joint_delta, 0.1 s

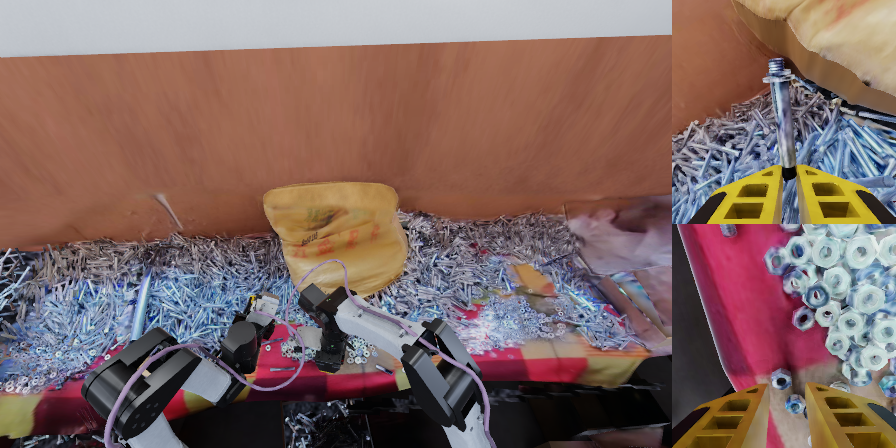R joints 48 124 94 -61 -9 -35, 252 12 349, -12 10 -99, 99 -10 -13, 21. L joints -29 100 20 70 -30 21, 373 202 421, 99 3 -16, -4 -90 -43, 7. Camera -63 -19 1189, 69 3 -73, 6 -100 1

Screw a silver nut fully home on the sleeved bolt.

R503500498500501496501 L500501501504498500493
